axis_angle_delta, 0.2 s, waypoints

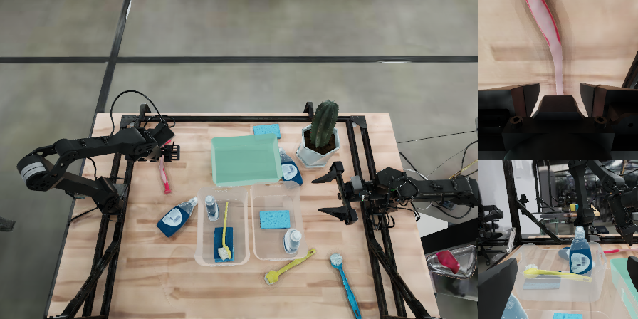R -23 -215 211, -11 99 3, 99 12 -4, 80. L 184 312 52, 33 0 -94, 2 100 1, 49. Camera -297 13 1043, 42 0 -91, 0 -100 0

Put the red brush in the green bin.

right position: 0.0 0.0 0.0
left position: 0.0 0.0 0.0; rotation: -0.60 -0.60 0.54 0.2; gripper: 4.9
